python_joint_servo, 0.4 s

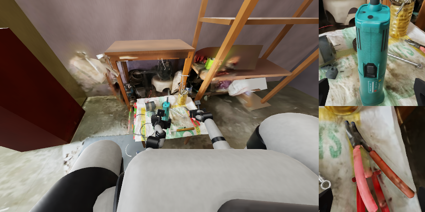R joints 5 14 0 -97 0 40 -1, 591 -271 131, 74 -10 -67, 3 -98 18, 89. L joints 40 12 -22 -135 -15 24 -1, 463 35 232, 92 -25 -31, -26 -96 1, 89. Torso joints 360. Base. Camera 64 60 755, 70 0 -72, 0 -100 0
right.servo_j([0.096, 0.242, -0.006, -1.686, 0.008, 0.693, -0.013])
right.gripper.move(0.089)
left.servo_j([0.705, 0.210, -0.390, -2.364, -0.261, 0.412, -0.024])
left.gripper.move(0.089)
torso.move(0.360)
base.move(0.000, 0.000, 0.000)

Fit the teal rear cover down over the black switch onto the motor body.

right.gripper.move(0.090)
left.servo_j([0.714, 0.217, -0.390, -2.376, -0.261, 0.412, -0.024])
left.gripper.move(0.090)
